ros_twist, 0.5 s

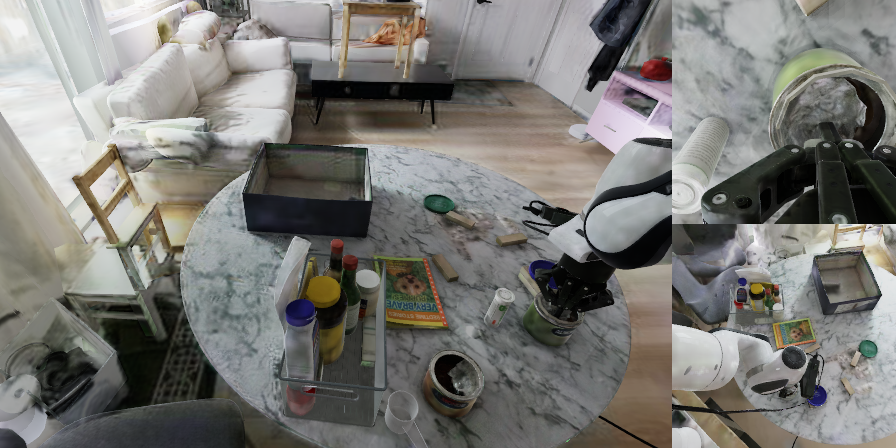R 420 -155 58, -3 6 -100, -91 -42 0, 0. Camera 369 454 597, 59 -51 -63, -63 -78 5

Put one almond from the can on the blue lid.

twist: {linear: {x: 0.004, y: -0.003, z: 0.010}, angular: {x: -0.03, y: -0.01, z: 0.00}}
gripper: {position: 0.000}
